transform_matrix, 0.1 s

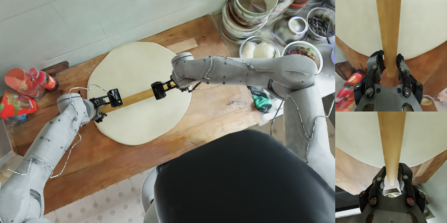R 463 -143 76, 16 0 -99, 99 -4 16, 32. L 482 206 78, 15 -17 -97, -99 6 -16, 32. Camera 195 27 1023, 18 -8 -98, -41 -91 0
right matrix: 0.043 0.987 0.158 0.463 0.999 -0.044 0.004 -0.143 0.011 0.157 -0.987 0.076; gripper: 0.032
left matrix: -0.083 -0.985 0.149 0.482 -0.984 0.057 -0.171 0.206 0.160 -0.160 -0.974 0.078; gripper: 0.032

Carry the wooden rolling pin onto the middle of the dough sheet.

right matrix: -0.002 0.979 0.204 0.517 1.000 0.002 0.001 -0.147 0.000 0.204 -0.979 0.058; gripper: 0.000
left matrix: -0.037 -0.978 0.204 0.518 -0.985 0.001 -0.173 0.202 0.169 -0.207 -0.964 0.058; gripper: 0.000
